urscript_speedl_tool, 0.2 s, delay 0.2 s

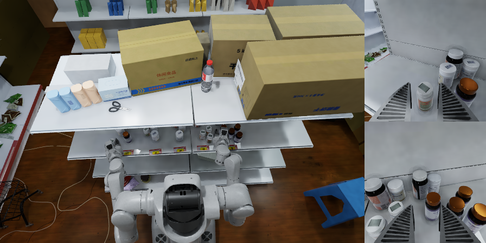R 258 1172 683, 15 59 80, 98 0 -19, 53. L -492 1187 612, -41 49 77, 88 0 47, 57. Camera 1304, -1 84 55, 100 1 0

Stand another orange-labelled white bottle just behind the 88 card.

speedl(in_tool([-0.015, 0.140, -0.057, -0.01, 0.07, -0.01]), a=5) # right
rq_move(139) # right
speedl(in_tool([0.002, 0.001, 0.000, 0.00, 0.00, 0.00]), a=5) # left
rq_move(133) # left
